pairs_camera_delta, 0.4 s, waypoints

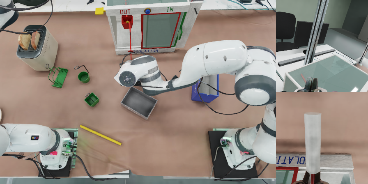R -41 -177 996, 1 -36 93, -100 3 2, 6. L -301 -515 633, 74 -49 46, 67 55 -50, 0. Camera 1037, -1 -33 -94

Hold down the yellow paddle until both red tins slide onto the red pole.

R: position x=-13 y=-15 z=+8 rotation rx=+0.6 ry=-1.3 rz=-1.3 grip=-6 | L: position x=+23 y=-4 z=+66 rotation rx=+3.9 ry=-1.0 rz=+14.8 grip=+1
